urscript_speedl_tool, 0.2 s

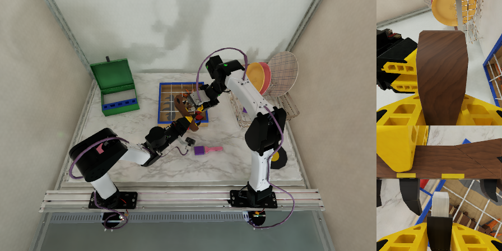R 57 651 484, -51 86 -4, -52 -27 81, 19. L 16 679 424, 72 -1 69, -18 96 20, 21. Camera 854, 2 86 51, 100 -2 0

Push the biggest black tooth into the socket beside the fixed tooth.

speedl(in_tool([0.008, 0.025, 0.051, 0.01, -0.15, -0.08]), a=5) # right
rq_move(255) # right
speedl(in_tool([0.000, 0.000, 0.000, 0.00, 0.00, 0.00]), a=5) # left
rq_move(255) # left
